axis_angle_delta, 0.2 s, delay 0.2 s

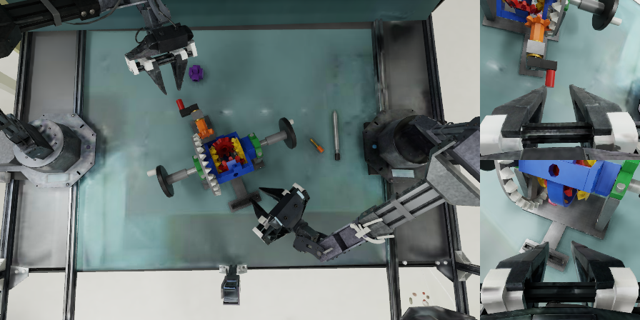R -135 -72 76, 55 60 -58, 72 -69 -4, 31. L 126 141 143, -68 -13 -73, -44 86 27, 30. Camera -161 -10 797, 16 -2 -99, -2 -100 2

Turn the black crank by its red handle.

right position: -0.2 0.5 -1.6; rotation: -0.23 -0.95 0.23 2.2; gripper: 3.1
left position: 0.6 -0.5 -1.0; rotation: -0.58 0.77 -0.25 6.3; gripper: 3.1
